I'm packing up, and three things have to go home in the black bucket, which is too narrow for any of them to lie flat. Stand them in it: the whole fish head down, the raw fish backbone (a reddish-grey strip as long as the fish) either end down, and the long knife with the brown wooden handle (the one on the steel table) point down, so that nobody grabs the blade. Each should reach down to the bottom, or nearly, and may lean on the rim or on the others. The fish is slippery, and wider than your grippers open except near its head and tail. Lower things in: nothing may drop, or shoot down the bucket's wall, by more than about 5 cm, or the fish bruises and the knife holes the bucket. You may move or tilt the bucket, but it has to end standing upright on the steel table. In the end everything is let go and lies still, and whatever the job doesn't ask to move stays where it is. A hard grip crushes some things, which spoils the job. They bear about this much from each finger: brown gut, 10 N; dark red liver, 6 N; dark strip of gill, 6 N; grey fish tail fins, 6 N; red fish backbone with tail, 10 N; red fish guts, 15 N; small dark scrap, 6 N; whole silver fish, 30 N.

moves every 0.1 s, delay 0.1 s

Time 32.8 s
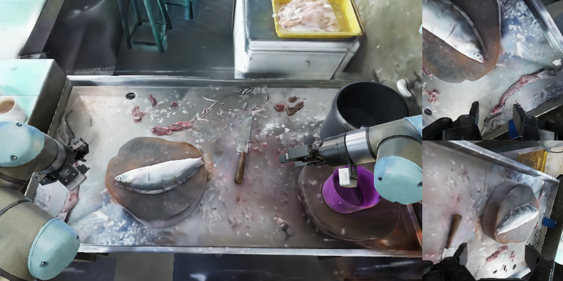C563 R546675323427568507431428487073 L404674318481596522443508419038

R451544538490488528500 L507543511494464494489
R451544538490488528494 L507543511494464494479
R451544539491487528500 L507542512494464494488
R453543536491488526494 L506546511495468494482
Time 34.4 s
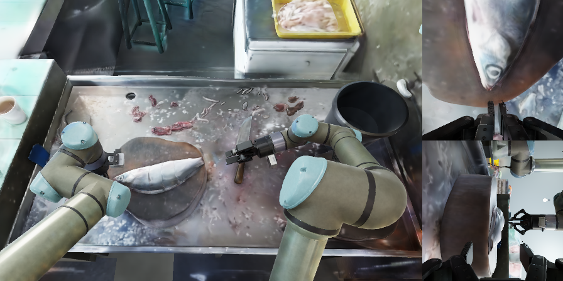C563 R511725346404511473490401497064 L405721324486599498512500401008

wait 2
L498508501
L497516501
L496523501
L496523500
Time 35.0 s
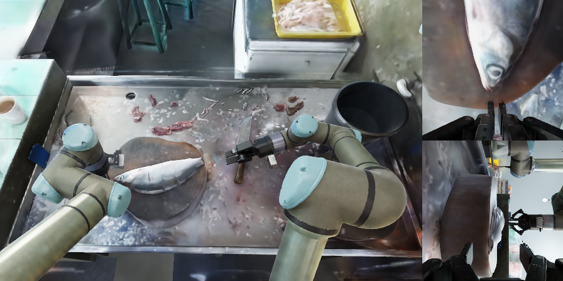C563 R511726346404510473490401497064 L404726324486599498512500401008

L502518500
L508513500
L515506501
L517503502
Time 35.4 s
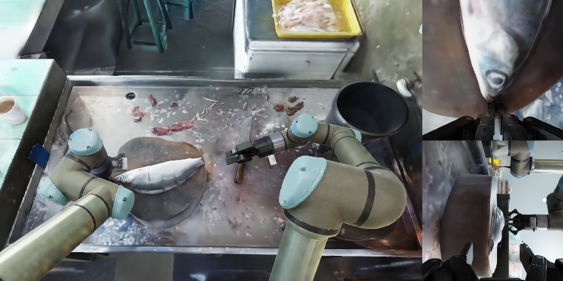C563 R511726346404510473490401497064 L406731324486599498512500401008

L519500502
L520500502
L520500502
L520500502
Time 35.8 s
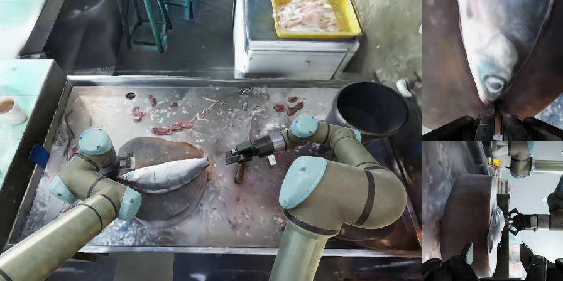C563 R511726346404510473490401497064 L413731325486599498512500401008

L519500502
L519500502
L518500502
L517500502
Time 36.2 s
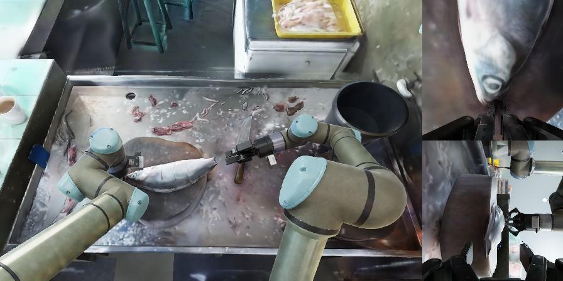C563 R511726346404510473490401497064 L420731326486599498512500401008

L506493501
L497485500
L486471501
L482462502
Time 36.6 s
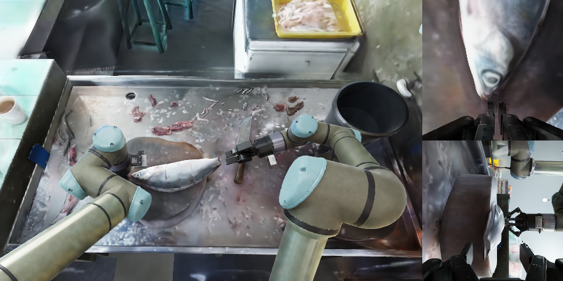C563 R511726346404510473490401497064 L419726326486599498512499401008

L475448506501502500500
L472440507501505500500
L471440511502519501510
L473446513501532501510
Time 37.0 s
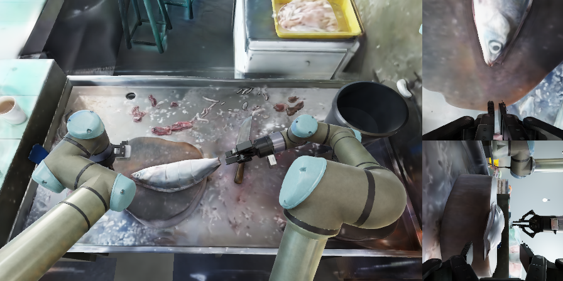C563 R511726346404510473490401497064 L409707328486599500504500400008

L476456514502541502520
L479460514501542502511
L480464513502543502519
L480463514501543502510
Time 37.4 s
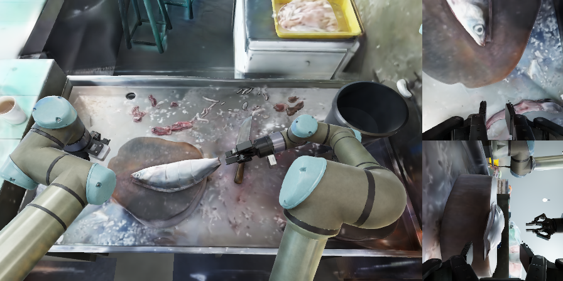C563 R511726346404510473490401497064 L401692332486599509452501412028

L481465513502542502518
L482465513502540502510
L485470511502534501515
L487474510501529501507
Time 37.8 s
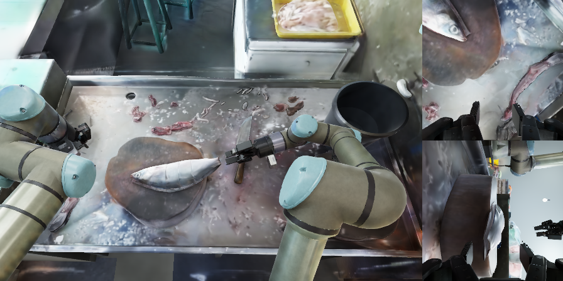C563 R511726346404510473490401497064 L394680336490598517415501447046

L492483506500520501508
L494487505500515501500
L497494502500507500500
L499497502
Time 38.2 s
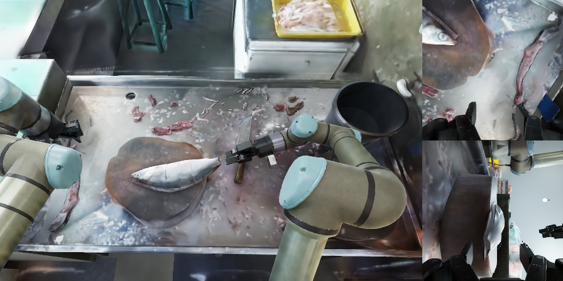C563 R511726346404510473490401497064 L391675338493598519406500466054

hold
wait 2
R495501495500502500500
R490502491500504500500
R485501489500504500500
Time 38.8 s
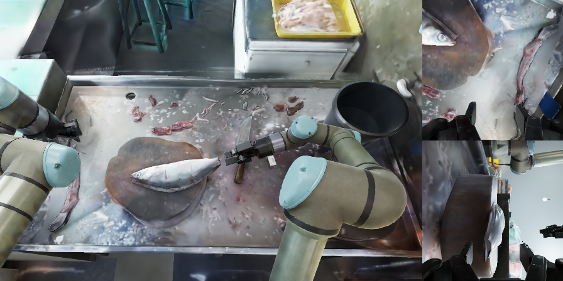C563 R509727343404510476490401498064 L391675338493598519406500466054

R484500491
R483500494501501500500
R483500496
R484500498
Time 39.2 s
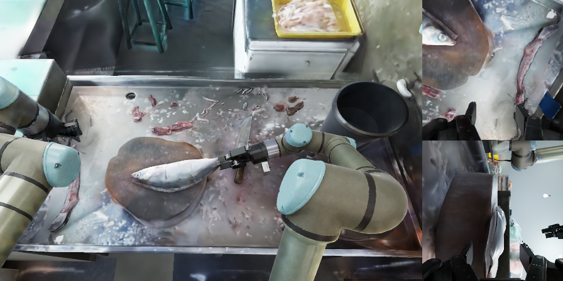C563 R504727341403510477490401498064 L391675338493598519406500466054

R484500497
R484500497
R484499497
R485499497
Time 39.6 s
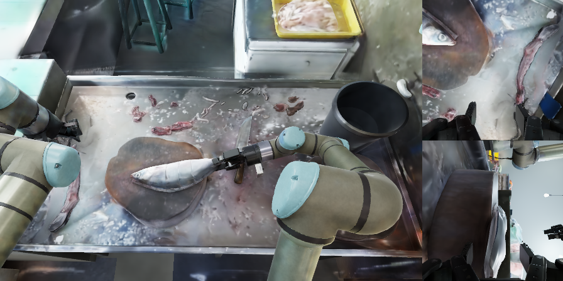C563 R498728340403510477490401498064 L391675338493598519406500466054

R486499498
R492499499500500500460
R497498500500500500460
R501498500500500500460
